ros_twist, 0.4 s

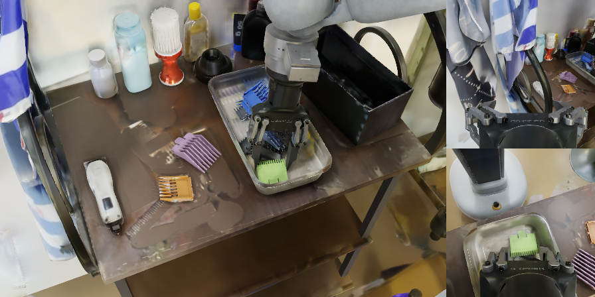R 437 28 17, -27 18 -95, 29 95 9, 51. L 304 464 235, 77 -29 -56, -37 -93 -3, 102. Camera 23 252 703, 56 -19 -81, -32 -95 0

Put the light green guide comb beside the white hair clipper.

right_twist: {linear: {x: 0.001, y: -0.001, z: 0.015}, angular: {x: 0.01, y: 0.00, z: 0.01}}
right_gripper: {position: 0.021}
left_twist: {linear: {x: 0.000, y: 0.000, z: 0.000}, angular: {x: 0.00, y: 0.00, z: 0.00}}
left_gripper: {position: 0.102}
